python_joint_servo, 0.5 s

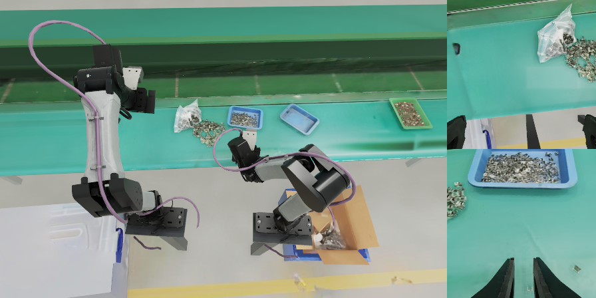R joints 42 86 23 17 33 31, 296 -86 56, 80 -1 -61, -3 -100 -2, 14. L joints 13 75 91 -78 5 11, 279 275 307, 48 1 -88, 0 -100 -2, 90. Camera -188 -9 894, 48 1 -87, 5 -100 2
right.servo_j([0.733, 1.497, 0.401, 0.297, 0.568, 0.534])
right.gripper.move(0.014)
left.servo_j([0.221, 1.307, 1.591, -1.363, 0.093, 0.199])
left.gripper.move(0.090)

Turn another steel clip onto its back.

right.servo_j([0.559, 1.586, 0.783, -0.424, 0.193, 0.531])
right.gripper.move(0.015)
